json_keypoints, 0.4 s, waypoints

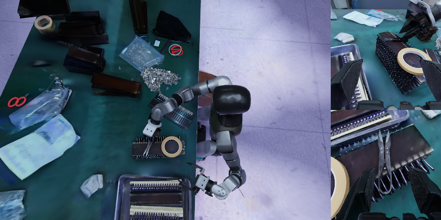R 345 141 165, 24 72 -66, 95 -33 -2, 43. L 166 280 244, 89 -37 -26, -37 -93 7, 78. Camera 243 301 1208, 3 -30 -95, -100 -10 -1
{"right": {"points": [316.4, 54.5, 243.5, 315.0, 150.9, 165.4, 374.4, 130.4, 164.4]}, "left": {"points": [59.1, 325.1, 275.8, 147.8, 234.8, 247.7, 183.9, 325.5, 240.8]}}

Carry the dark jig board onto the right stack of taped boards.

{"right": {"points": [277.5, -31.5, 251.6, 257.8, 70.0, 172.4, 353.4, 37.3, 171.2]}, "left": {"points": [114.4, 300.7, 249.4, 188.4, 208.2, 211.2, 227.1, 261.9, 213.4]}}
